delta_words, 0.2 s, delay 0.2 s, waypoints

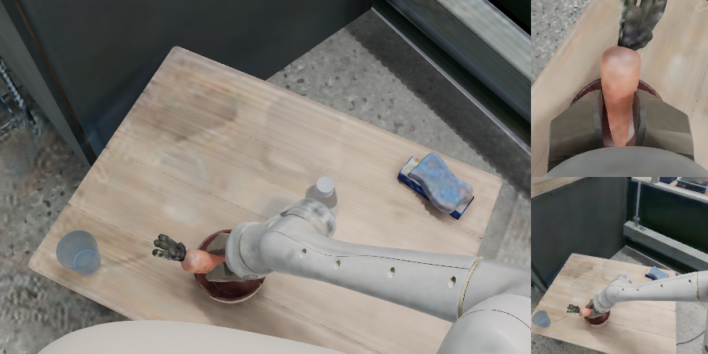R -98 1182 379, -54 83 13, 0 -15 99, 28. Camera 1272, 0 90 43, 100 0 0

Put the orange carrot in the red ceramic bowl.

R down 8 near 2 tipaway 0 close 28
